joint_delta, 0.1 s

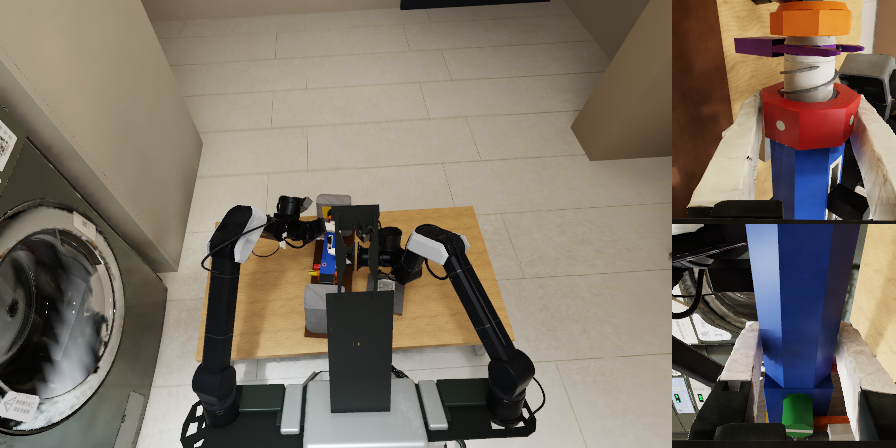R joints 32 135 -64 -73 53 62, 366 63 442, 12 99 -1, 1 -1 -100, 42. L joints -21 115 -77 -11 -33 -28, 448 67 446, 29 -76 -58, -9 -62 78, 52. Camera -189 39 1439, 56 1 -83, -3 -100 -3

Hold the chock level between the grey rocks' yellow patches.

R499502499505499501458 L542528568326357417459
